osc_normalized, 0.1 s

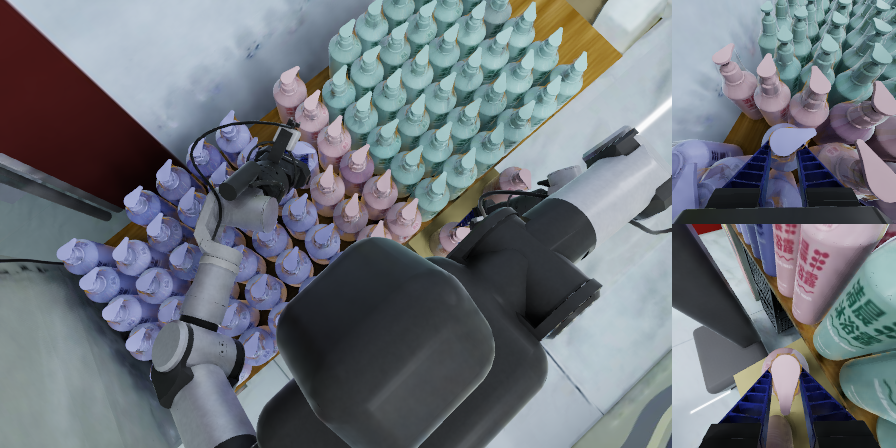R 36 -358 62, 34 61 -72, 87 -49 1, 34. L 428 -196 186, 24 -70 -68, -95 -32 0, 33. Camera 119 -17 1230, 12 -12 -99, -69 -72 0

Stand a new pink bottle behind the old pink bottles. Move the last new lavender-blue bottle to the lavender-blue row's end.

[-0.001, -0.002, 0.032, 0.000, 0.000, 0.000, 1.00, -0.003, 0.004, 0.024, 0.004, 0.003, 0.001, 1.00]
